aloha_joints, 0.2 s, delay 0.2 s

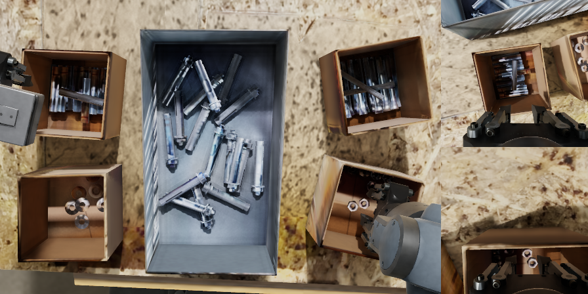R joints -111 -63 41 133 -89 25 -5, 252 -215 34, 0 0 -100, -97 25 0, 28. L joints 96 58 -49 -110 -53 16 49, 408 232 167, 0 0 -100, -97 25 0, 30. Camera 394 -1 836, -7 0 -100, -1 -100 0
[1.676, 1.009, -0.862, -1.918, -0.920, 0.285, 0.849, 0.29, -1.929, -1.096, 0.713, 2.318, -1.547, 0.438, -0.079, 0.27]

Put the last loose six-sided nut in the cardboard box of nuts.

[1.676, 1.009, -0.862, -1.918, -0.920, 0.285, 0.849, 0.29, -1.827, -1.092, 0.702, 2.349, -1.539, 0.457, -0.017, 0.27]
